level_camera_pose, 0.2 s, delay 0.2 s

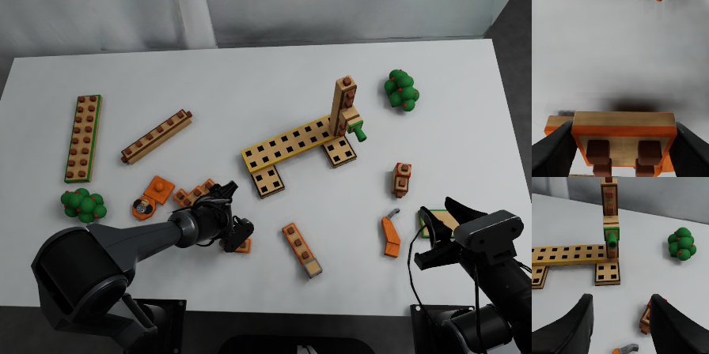R 235 610 177, -32 43 84, 94 4 33, 39. L -208 828 258, -36 87 34, -70 -1 -71, 63. Camera 869, -7 93 37, 100 8 0
R559653294468543584594504533039 L448707315464587534430499429063

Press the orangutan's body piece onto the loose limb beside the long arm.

L458699310475587543413499451022
